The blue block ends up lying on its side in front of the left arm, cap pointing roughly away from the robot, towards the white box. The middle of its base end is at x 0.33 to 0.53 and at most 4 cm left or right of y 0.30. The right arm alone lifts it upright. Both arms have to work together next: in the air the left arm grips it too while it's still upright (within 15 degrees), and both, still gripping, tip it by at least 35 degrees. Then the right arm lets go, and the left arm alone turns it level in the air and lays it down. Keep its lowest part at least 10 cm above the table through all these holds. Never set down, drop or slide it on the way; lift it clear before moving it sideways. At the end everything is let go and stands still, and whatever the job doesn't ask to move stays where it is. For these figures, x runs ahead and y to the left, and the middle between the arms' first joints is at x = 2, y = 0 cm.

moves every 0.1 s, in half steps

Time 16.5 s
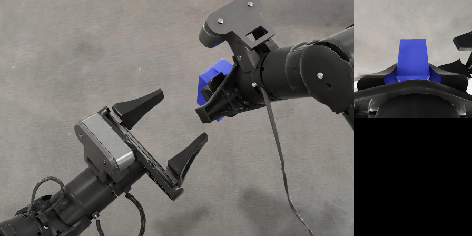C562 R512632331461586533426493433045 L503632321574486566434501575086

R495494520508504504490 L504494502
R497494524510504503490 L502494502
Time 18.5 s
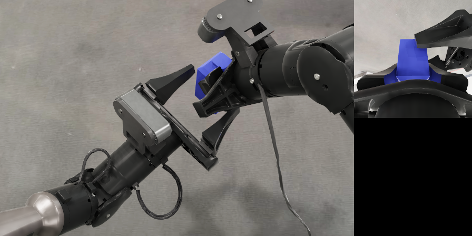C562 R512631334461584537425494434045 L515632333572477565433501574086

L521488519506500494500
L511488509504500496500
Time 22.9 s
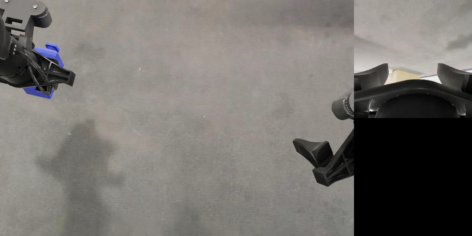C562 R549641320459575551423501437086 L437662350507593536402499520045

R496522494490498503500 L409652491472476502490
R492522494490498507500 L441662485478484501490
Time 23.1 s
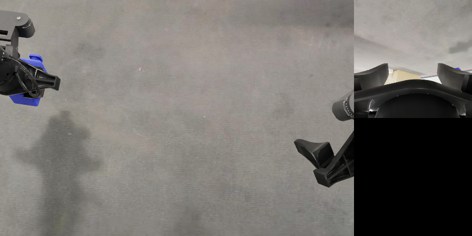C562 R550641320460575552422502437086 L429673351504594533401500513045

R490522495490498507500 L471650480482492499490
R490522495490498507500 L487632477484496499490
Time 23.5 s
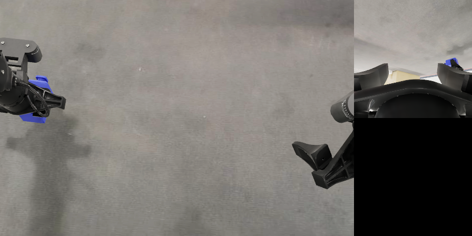C562 R549643320458576550423499437086 L427690352504594533401500511045

R496510498494500502500 L494556468484498501490
R496508496 L496538466484498499490
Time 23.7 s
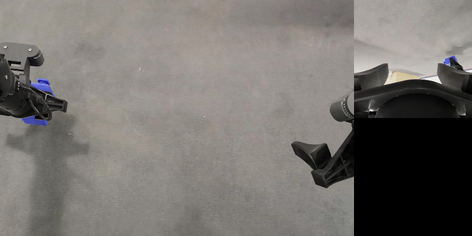C562 R549643320458576549423498437086 L427693353504594533401500511045

R498506496 L496528464484500499490
R498504498 L496526464484500499490
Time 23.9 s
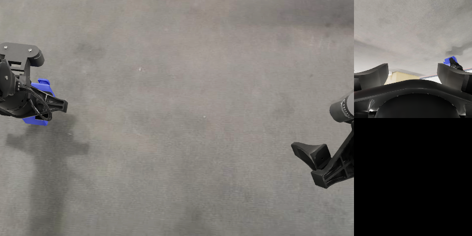C562 R549644320458576549423498437086 L427693353504594533401500512045

L496526464482500499490
L494526464482498499490
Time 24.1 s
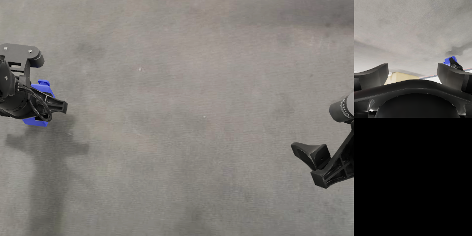C562 R549644320458576549423497437086 L427694352504595532401500512045

L496522468484498501490
L499516476488500501490
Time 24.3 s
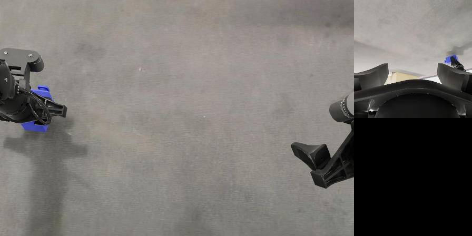C562 R549644320458576549422497437086 L427695350504596528401501511045

L499508486492500500490
L500504492
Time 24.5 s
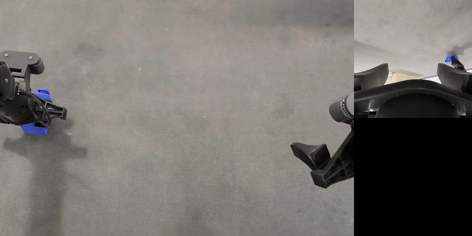C562 R549644320458576549422497437086 L427696349504596527401501511045

L500502496
hold
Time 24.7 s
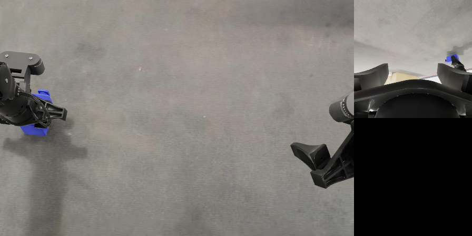C562 R549644320458576549423497437086 L427696348504596526401501511045

hold
L498514502
L498528504
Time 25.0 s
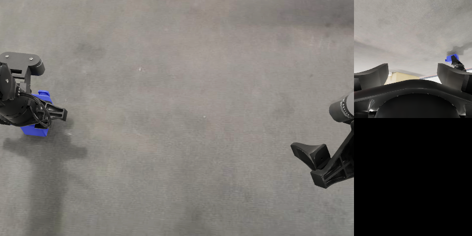C562 R549644320458576549423497437086 L427697348504597525401501511045

L500536508
L499538510
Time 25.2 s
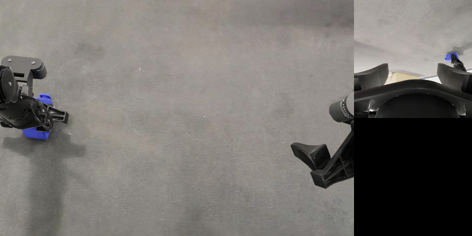C562 R549644320458576549423497437086 L427700348504597524401501511045

L501524510
L500514508
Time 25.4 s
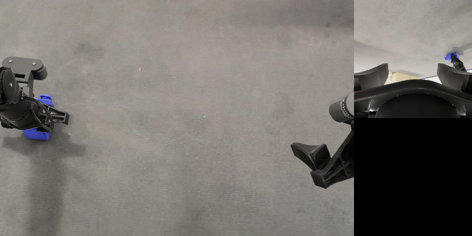C562 R549644320458576549423497437086 L427701348504597524401501511045

L500508508504500500540
L500504506504500500540
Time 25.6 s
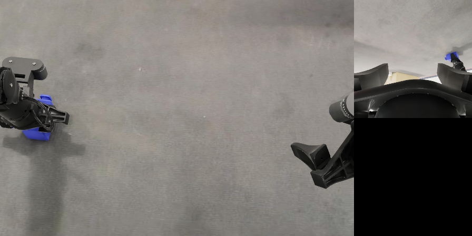C562 R549644320458576549423497437086 L427701348504597525401501511051

L500486500504500500535
L500464492502500500515
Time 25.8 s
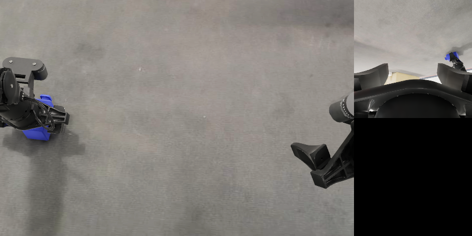C562 R549644320458576549423497437086 L427701348504597525401501511084

L497426480508500500500
L496394468512500499500
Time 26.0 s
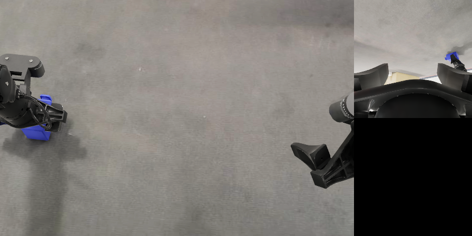C562 R549644320458576549423497437086 L427694347504596527401501511085

L494388462520500497500
L494396458524500497500
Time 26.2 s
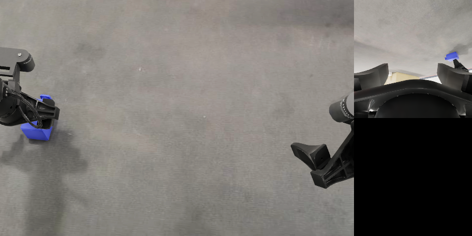C562 R549644320458576549423497437086 L426684344504594533401501511085

L494422464518502497500
L498442472512502497500
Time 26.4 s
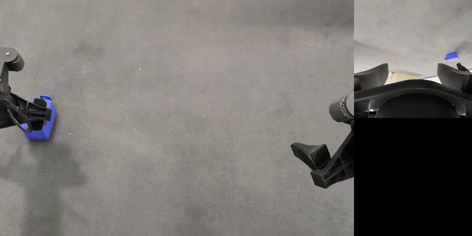C562 R549644320458576549423497437086 L425678341505592538401501511085

L501470486
L502490494
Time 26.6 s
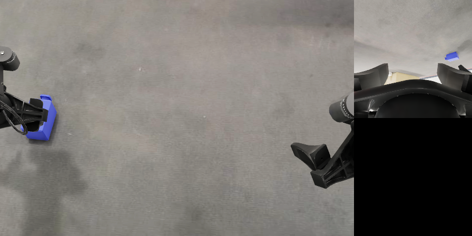C562 R549644320458576549423497437086 L425675340505592539401501511085

hold
hold
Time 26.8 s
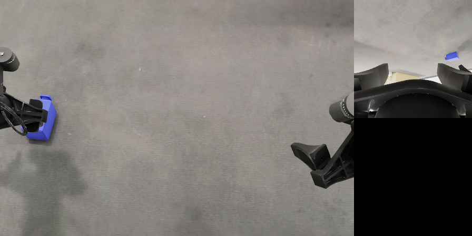C562 R549644320458576549423497437086 L425675340505592539401501511085

hold
L502500504
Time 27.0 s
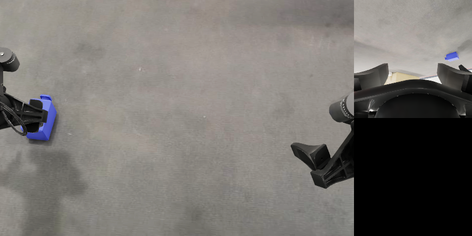C562 R549644320458576549423497437086 L425675340505592539401501511085

L502500504
hold
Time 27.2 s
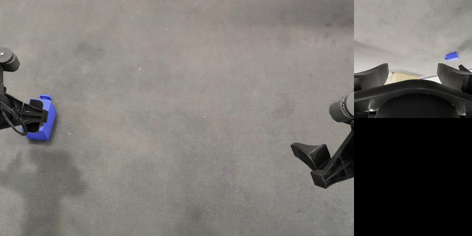C562 R549644320458576549423497437086 L425675340506592539401501511085

hold
hold
hold
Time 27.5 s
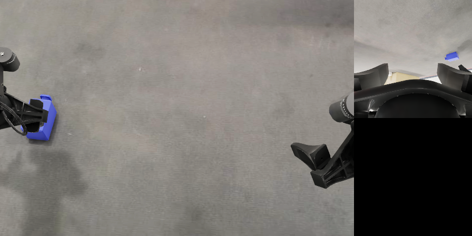C562 R549644320458576549423497437086 L425675340506592539401501512085

hold
hold
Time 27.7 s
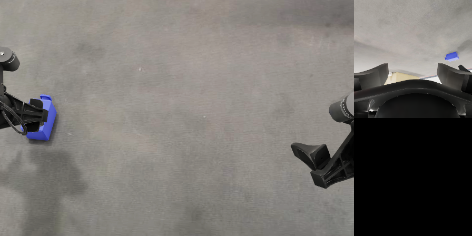C562 R549644320458576549423497437086 L425675340506592540401501512085

hold
hold
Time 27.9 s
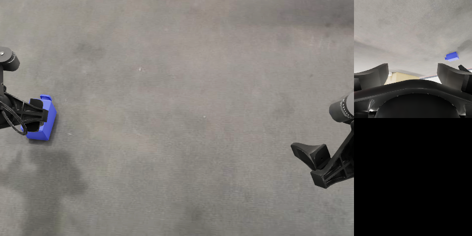C562 R549644320458576549423497437086 L425675340506592540401501511085

hold
hold
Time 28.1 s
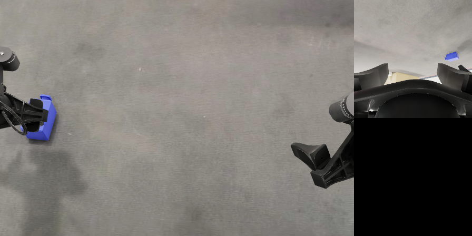C562 R549644320458576549423497437086 L425675340506592540401501511085

hold
hold
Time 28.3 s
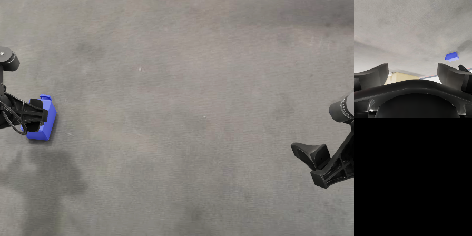C562 R549644320458576549423497437086 L425675340506592540401501511085

hold
hold
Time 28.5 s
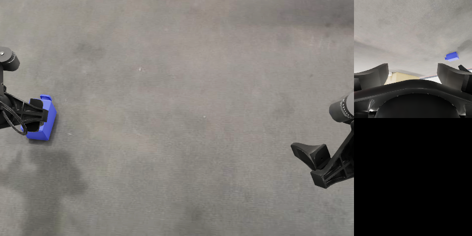C562 R549644320458576549423497437086 L425675340506592540401501511085

hold
hold
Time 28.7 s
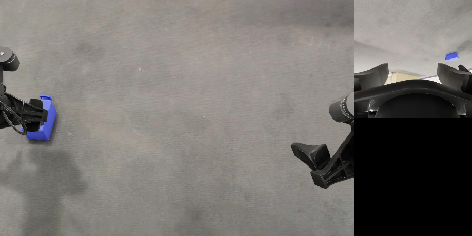C562 R549644320458576549423497437086 L425675340506592540401501511085

done
